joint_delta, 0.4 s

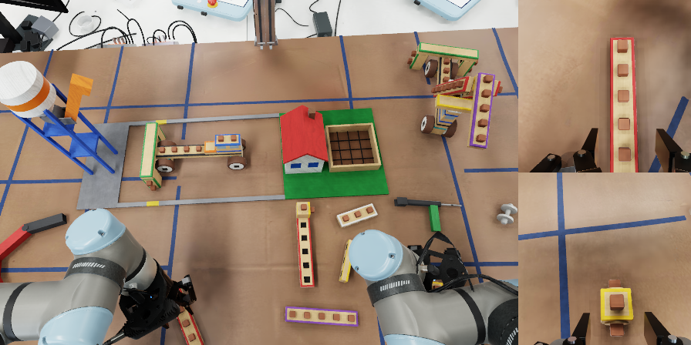R joints 99 -93 147 -133 -124 111, 260 -344 50, -8 -57 -82, -99 14 0, 47. L joints -89 -77 -143 -72 80 155, 204 194 63, -37 -20 -91, -47 88 -1, 52. Camera 192 -19 828, 41 5 -91, 0 -100 -5

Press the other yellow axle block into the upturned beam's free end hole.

R481524522443497478501 L500500500500500500499
